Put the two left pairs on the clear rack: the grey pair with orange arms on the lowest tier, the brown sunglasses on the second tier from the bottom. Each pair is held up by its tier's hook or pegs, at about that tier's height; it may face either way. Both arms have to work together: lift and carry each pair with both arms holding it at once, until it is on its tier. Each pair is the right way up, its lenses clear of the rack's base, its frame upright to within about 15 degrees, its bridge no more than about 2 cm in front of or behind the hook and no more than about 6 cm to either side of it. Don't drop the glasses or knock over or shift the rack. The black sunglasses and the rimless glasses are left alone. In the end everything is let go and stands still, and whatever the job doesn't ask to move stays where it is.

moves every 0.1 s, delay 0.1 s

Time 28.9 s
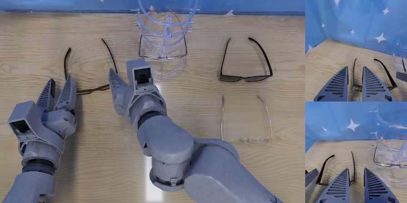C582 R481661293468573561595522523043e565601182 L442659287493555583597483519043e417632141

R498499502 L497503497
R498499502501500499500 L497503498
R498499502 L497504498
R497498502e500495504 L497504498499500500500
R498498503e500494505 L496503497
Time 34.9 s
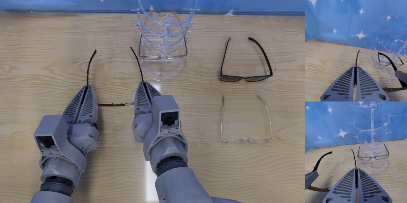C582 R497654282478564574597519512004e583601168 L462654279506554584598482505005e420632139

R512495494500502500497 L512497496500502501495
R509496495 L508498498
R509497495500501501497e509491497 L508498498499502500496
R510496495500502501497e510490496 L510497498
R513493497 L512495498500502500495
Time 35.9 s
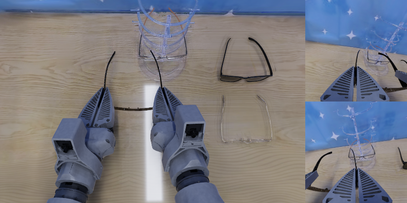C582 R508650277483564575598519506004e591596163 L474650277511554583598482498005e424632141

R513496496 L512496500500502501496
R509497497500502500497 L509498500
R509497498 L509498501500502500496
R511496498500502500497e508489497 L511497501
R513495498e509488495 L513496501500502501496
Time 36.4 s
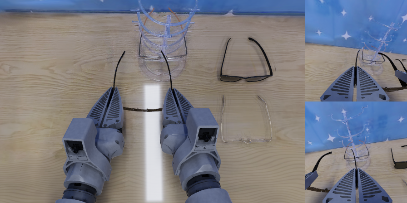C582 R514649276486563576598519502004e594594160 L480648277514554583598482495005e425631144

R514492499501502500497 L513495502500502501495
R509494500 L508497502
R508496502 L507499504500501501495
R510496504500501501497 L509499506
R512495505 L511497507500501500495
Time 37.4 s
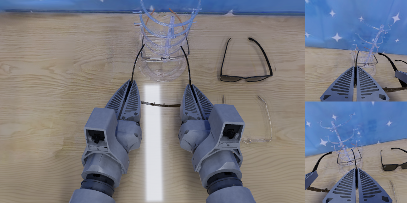C582 R525646279490563577598519498004e598589158 L490645282518554582598482491005e429629151

R504497516500498500497 L503499515
R502497512 L501499511
R501497512 L500499511501498501495
R500498514501499500497 L499500513
R500498516 L499500515500498500495
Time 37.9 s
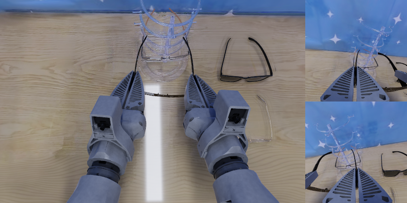C582 R527646285488563577598519499004e597589160 L492645287517553583598482491005e430627155

R500498517501498500497 L499500515500498500495
R499498513 L499500511
R499498512501498500497 L499500511500498501495
R499498514 L499500513
R499499516501498500497 L498500515501498501495e497493513
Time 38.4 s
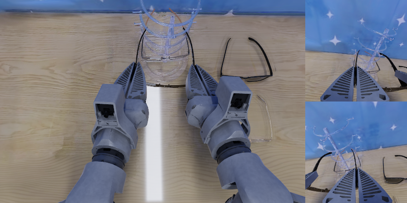C582 R527646291487563577598519501004e595589163 L493645293515553583598482494005e431624159

R498498517 L498500515e496493512
R498499512500498500497 L497501511
R498499512e497496508 L498500511500498500495
R499499514501498499497 L498501513
R499495517 L498499515501498500496
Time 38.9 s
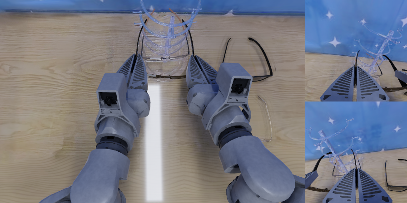C582 R527646298485563577598519504004e593589166 L493646298514553584598482496005e431622164

R498497517501498500497 L498499515
R498498512 L498500511
R499498512501498500497 L498500511500498501495
R498499514 L498500513
R498499516 L498500515e497490514
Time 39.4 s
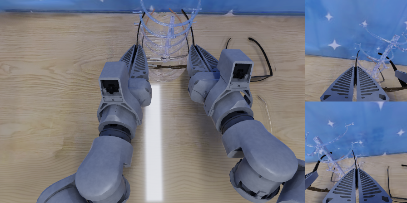C582 R528646304483562577598519506004e591589169 L493646304512552585598482497005e432619167

R497498516501498499497 L497500515501498501496e495490514
R497498512 L497499512
R497498510 L497500510
R498499510 L498500510
R498499511 L498500510
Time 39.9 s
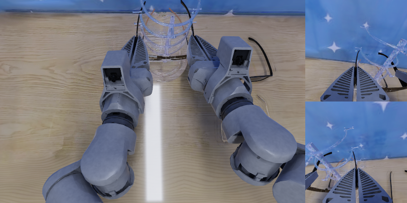C582 R527646310483561577598519507004e588589173 L493646310510551585598482499005e431615172

R498498510500498500497 L497500510
R498498509 L498499509
R499498509 L498499508500499500496
R498498508 L498500507
R499499507 L498500507e496492508
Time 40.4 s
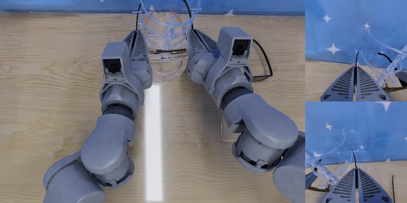C582 R527646314481561577598519508004e585589176 L493646314510551585598482499005e432612175

R498500505 L498501506e495493508
R497502504 L497503505
R498503503 L497504503
R498503503 L498504502
R499502503 L498503503
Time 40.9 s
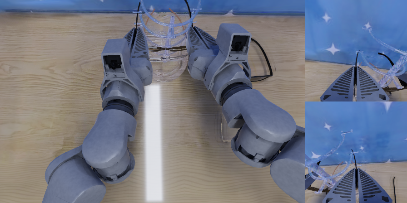C582 R527647316481561577598519508004e584589177 L492647315510551585598482500005e431611177

R499501502 L499502502
R499501501 L499502501
R498502501 L498502501
R498502501 L498503501e496497504
R498503501 L498504501e496497504
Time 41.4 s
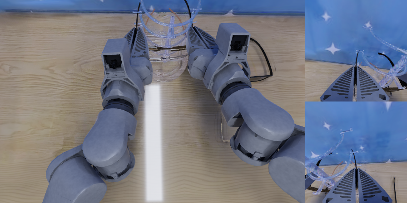C582 R527648317481561577598519508004e583589178 L493648316510551585598482500005e430610177

R498503500 L497504501
R498503500 L498504500
R499504500 L498504500
R499504500 L498505500
R499505500 L499506500
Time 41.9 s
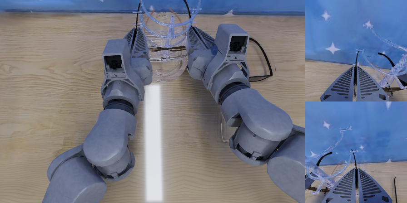C582 R527649317481561577598519509004e583590177 L492648316510551585598482500005e429610178

R499505500 L499506500
R498504500 L498505500
R498503500 L498503500
R498503500 L498503500
R498502500 L498503500
R498502500 L498503499
R498502499 L499502499
R499502499 L499502499
R499502499
R499502499
R501502498 L501501498
R502502496 L503501497
R502502496 L502501497
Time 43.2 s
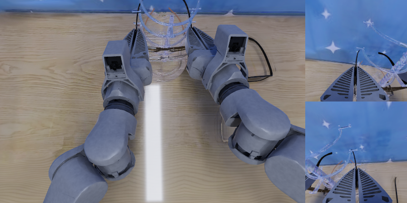C582 R527650317481561577598519509004e583590177 L492650316510551585598482500005e429610178

R502502498 L502500498
R502502499500500500514 L501500499500500500514
R502502499500500500511 L500500500500500500510
R505491492500500500509 L498489491500500500509
R506477485 L497479482
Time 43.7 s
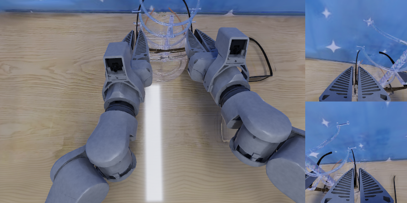C582 R528650316481561577598519509013e585590176 L492650315509551585598483501013e430611177

R505467471 L501470468
R503464461 L503467458
R502470463500500499537 L504471461500501499537
R502476469500500499537 L505476468500501499537
R501486483500500500520 L505487482500501499520e512508486
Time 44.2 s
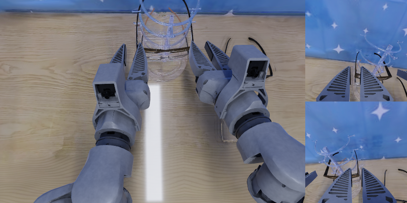C582 R529636301481561577598519509038e594584168 L490636299508551586599483501038e429618169

R501494495 L505495493e510505492
R500497500 L506499497
R499497500 L504497499
R499497500 L503497500
R499497501 L503497500
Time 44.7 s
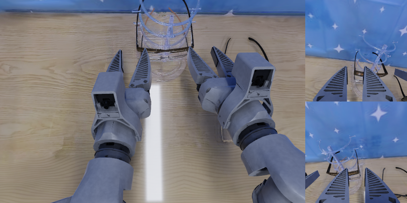C582 R530634298481561577598518509048e597583165 L491635296508551585599483501048e432620166

R500498501 L503498500
L502498500
hold
hold
hold
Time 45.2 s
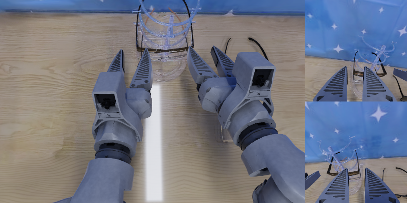C582 R530634298481561577598519509048e597582165 L492634296509551585598483500048e432620166

hold
hold
hold
hold
hold
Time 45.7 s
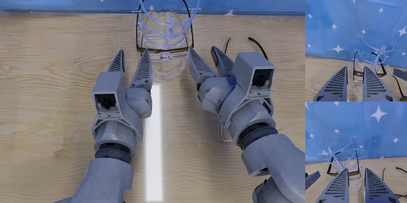C582 R530634298481561577598519509048e597582165 L492634296509551585598482500048e432620166

hold
hold
hold
hold
hold
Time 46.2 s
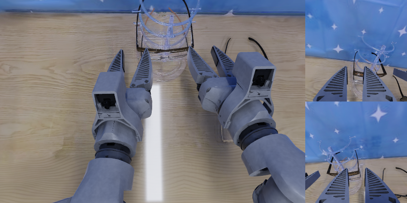C582 R530634298481561577598519509048e597582165 L492634296509551585598482500048e432620166

done
